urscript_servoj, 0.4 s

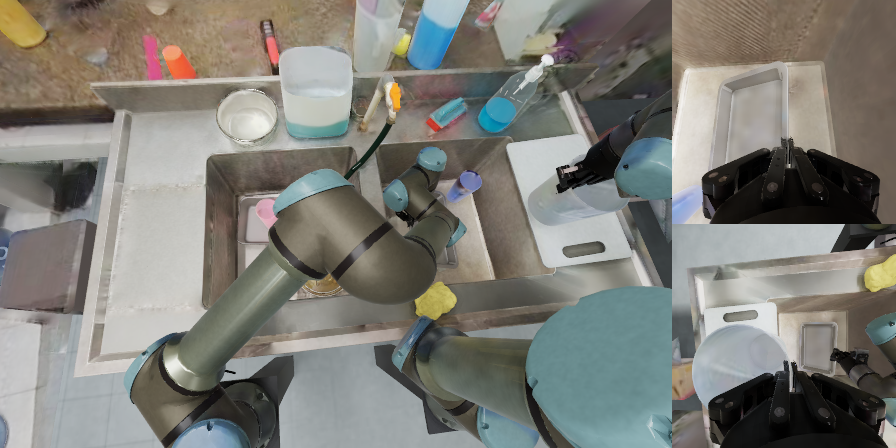R joints 44 -88 109 -115 -94 -43, 426 -527 495, -1 -8 -100, 5 100 -8, 6. L joints 37 -27 72 -129 -104 -48, 488 -287 115, -26 -4 -97, 5 100 -6, 4. Camera 188 57 1087, 31 -8 -95, -10 -99 5
servoj([0.7611, -1.5393, 1.9023, -2.0036, -1.6385, -0.7502]) # right
rq_move(238) # right
servoj([0.6428, -0.4708, 1.2566, -2.2448, -1.8121, -0.8453]) # left
rq_move(242) # left

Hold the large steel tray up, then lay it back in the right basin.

rq_move(255) # right
servoj([0.6629, -0.5175, 1.3262, -2.3427, -1.8720, -0.8238]) # left
rq_move(255) # left
